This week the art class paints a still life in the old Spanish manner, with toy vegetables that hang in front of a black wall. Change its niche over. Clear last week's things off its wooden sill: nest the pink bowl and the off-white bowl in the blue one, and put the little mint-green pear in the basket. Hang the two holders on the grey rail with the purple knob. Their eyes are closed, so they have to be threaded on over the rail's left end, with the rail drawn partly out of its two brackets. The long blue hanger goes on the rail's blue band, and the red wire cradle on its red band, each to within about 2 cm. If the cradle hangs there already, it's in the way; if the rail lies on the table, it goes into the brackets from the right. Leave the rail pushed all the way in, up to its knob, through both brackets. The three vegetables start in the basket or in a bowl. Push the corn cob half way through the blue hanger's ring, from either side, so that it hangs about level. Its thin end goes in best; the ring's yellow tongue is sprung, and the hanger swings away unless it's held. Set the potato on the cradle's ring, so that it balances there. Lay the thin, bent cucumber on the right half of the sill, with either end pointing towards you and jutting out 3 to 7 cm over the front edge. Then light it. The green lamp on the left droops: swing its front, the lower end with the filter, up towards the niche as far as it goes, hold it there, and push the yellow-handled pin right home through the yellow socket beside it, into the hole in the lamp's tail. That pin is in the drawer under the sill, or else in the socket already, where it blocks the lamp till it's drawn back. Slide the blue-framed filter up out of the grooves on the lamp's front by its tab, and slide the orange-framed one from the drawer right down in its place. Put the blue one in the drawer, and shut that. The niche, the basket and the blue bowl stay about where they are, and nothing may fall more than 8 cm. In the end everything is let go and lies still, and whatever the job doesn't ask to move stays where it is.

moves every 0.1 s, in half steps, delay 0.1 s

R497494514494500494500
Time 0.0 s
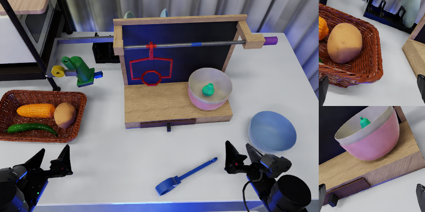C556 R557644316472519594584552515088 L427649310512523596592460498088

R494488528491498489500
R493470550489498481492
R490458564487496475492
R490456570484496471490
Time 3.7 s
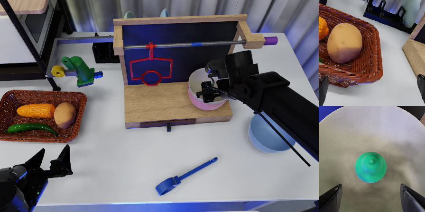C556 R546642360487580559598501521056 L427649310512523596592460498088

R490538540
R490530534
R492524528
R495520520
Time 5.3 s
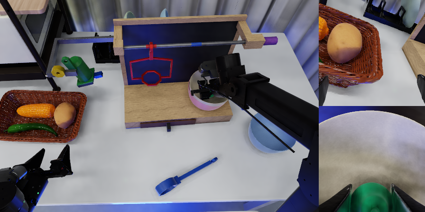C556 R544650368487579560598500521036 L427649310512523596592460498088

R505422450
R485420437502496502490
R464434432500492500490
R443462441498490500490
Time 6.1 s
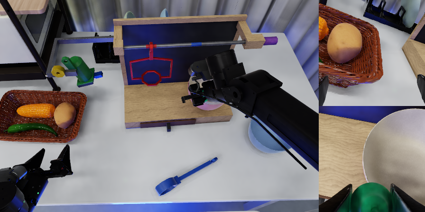C556 R532633351481580558595500531036 L427649310512523596592460498088

R448488471502492502490
R430486462502488502490
R455490476502494502490
R461506480502494500490
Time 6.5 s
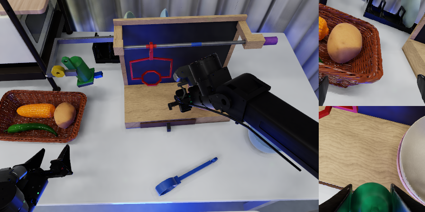C556 R521632345477579557593500537036 L427649310512523596592460498088

R453520475500492500490
R440526469500488502490
R443536473500490502490
R449544479502490502490
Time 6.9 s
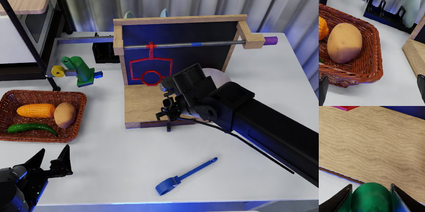C556 R513636340474580554590500543036 L427649310512523596592460498088

R449552479502490502490
R465532486504494502490
R465532488504494502490
R459538486504492502490
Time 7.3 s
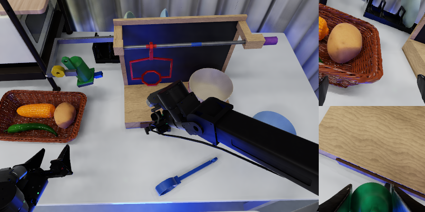C556 R505645336470580553587500549036 L427649310512523596592460498088

R449554479502488502490
R463534484502492502490
R465530486502494504490
R463532488502494504490
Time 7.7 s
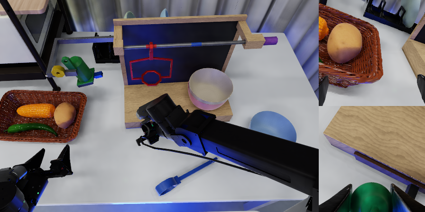C556 R498653332467580551584500554036 L427649310512523596592460498088

R463540484502492502490
R469532486502492502490
R476518491
R480514493502496502490
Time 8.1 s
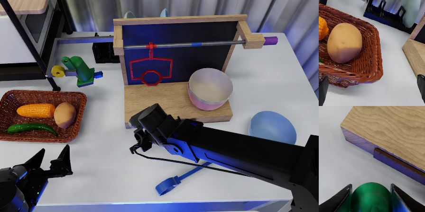C556 R492660330464579549581500559036 L427649310512523596592460498088

R482514493
R484514495
R486512495502498500490
R488510495
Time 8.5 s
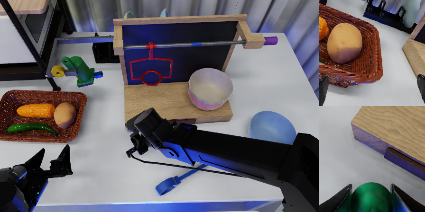C556 R489663328463579549580500560036 L427649310512523596592460498088

R488510495502498502490
R490512495
R492508496
R494502498
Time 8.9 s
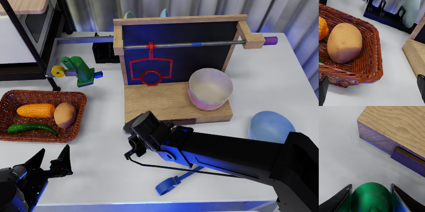C556 R488665327462579548579500561036 L427649310512523596592460498088

hold
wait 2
R496506502500498498490
R496514504498496496490
R494520504496494494490
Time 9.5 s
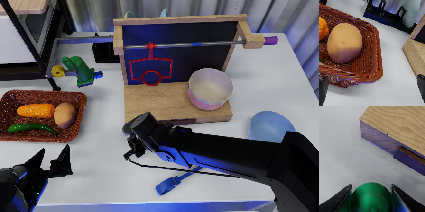C556 R487666328462579548579500562036 L427649310512523596592460498088

R494524504496494492490
R496522502496496494490
R500520500
R500514500
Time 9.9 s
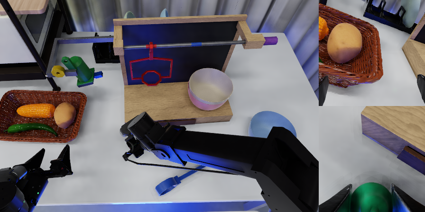C556 R486670328465581546577498563036 L427649310512523596592460498088

R500510500
R500506498500498500520
R500504498500498500520
R500502498500498500514
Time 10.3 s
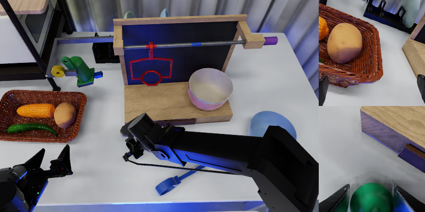C556 R486671328465581546577498563047 L427649310512523596592460498088

hold
hold
hold
hold
hold
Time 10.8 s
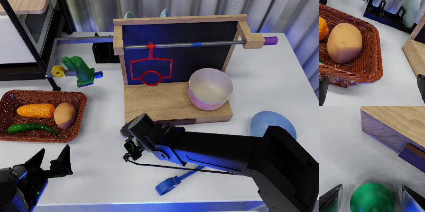C556 R486671328464581546577498564055 L427649310512523596592460498088

hold
R502484498 L516496503492504500500
R502468496 L532494506484506499500
R506442492 L551480511476508499494
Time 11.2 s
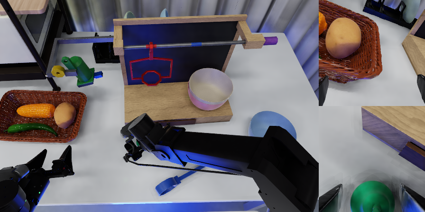C556 R486670328465582545577498564055 L430651310515528595592460498088

R507426490 L561468517474508499494
R507450490 L539474514484504499500
R516454495498498496500 L539478514482502499495
R528448498498496492500 L553480513474506503495
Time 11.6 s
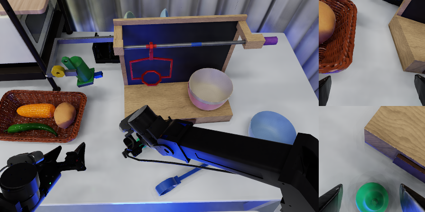C556 R487659327464581546576498564055 L440648312521543588592460498082

R524448501500496494500 L545480513478506501500
R532450508500492492496 L540486510480504505495
R545456511497488486500 L546488509476506507500
R549450517499488486500 L549484511478508507500
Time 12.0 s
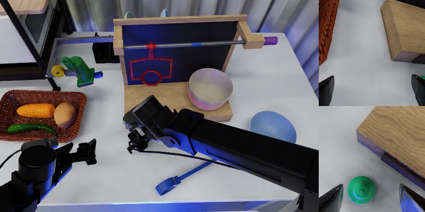C556 R492651328466583544574495567053 L449645314524556579592462498076

R553456519499486486495 L545494511477506509495
R561466519499484484495 L549502511475506513500
R565468520499484484500 L549504511477508513500
R565470522499484486495 L547510511479508513500
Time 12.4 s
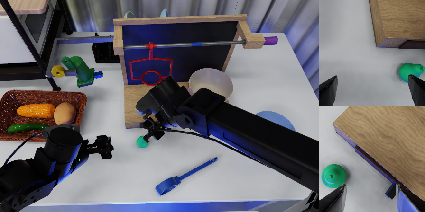C556 R503643333470586541568489572047 L459644315526569568594467498070

R565474522497482488500 L548516509479508515500
R567476524497482490500 L548518509479508517500
R567476522499482490500 L547518511481508519492
R567476524498482492500 L547520511481508519492
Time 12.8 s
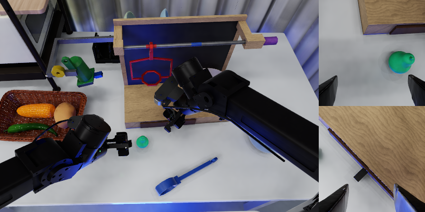C556 R514639338472588538562486577043 L468647316523579557597475495070

R565478522498482492500 L545520511483508519495
R561490521496482494492 L543520510485508519495
R551502515496482494492 L538518508487508519495
R541506512496486496495 L530514508489506517500
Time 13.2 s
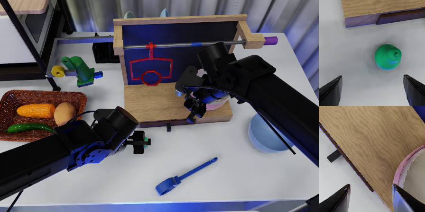C556 R528635344473590535553483583038 L479651318517588545599486491060

R532504510498488498500 L522510507491506516500
R522502507498490500500 L516506507495504512500
R516504503498492500500 L512506505497504510500
R512506501498494500500 L510506505497504510500
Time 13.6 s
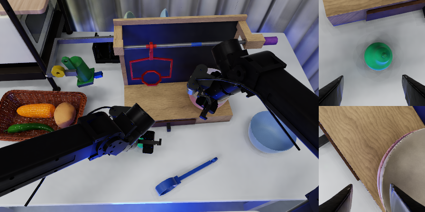C556 R534636347473590533547482586036 L483653319512591540599493487058

R512506501498494500500 L508504504497502510500
R512506503496494500500 L508504504498502508500
R510506503 L508504504498502508500
R510506501 L508504504498502508500
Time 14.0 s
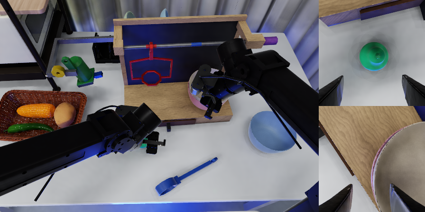C556 R537637348473591532545482588036 L485654320509592538599496486058

R508506500498496502500 L506502504498502508500
R504504498 L502502504500500506500
R498502496 L498500504
R496500496 L498500504
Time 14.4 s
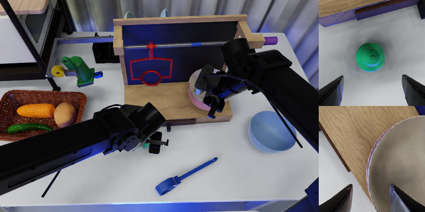C556 R539638349473591532544482588036 L487655320508593537599498485058

R496500496 L498500504
R496500496 L498500504
R496500496 L498500504
R496500496 L498500504
R496500496
hold
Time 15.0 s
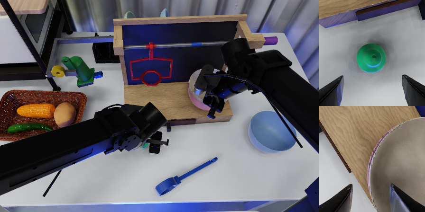C556 R539638349472591531543483588036 L487655320507593537599499485058

hold
hold
R496514502 L502516506
R492526508 L503532514
R487540513 L505554524
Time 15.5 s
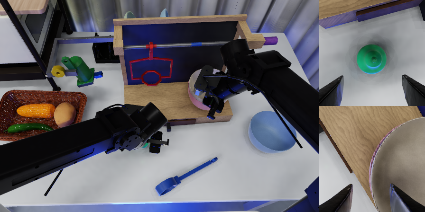C556 R538639349472591530543483589036 L487656321506593537599499485058

R485546517 L504566528
R487542517 L505562526
R489534517 L507552522
R491522516 L507536514
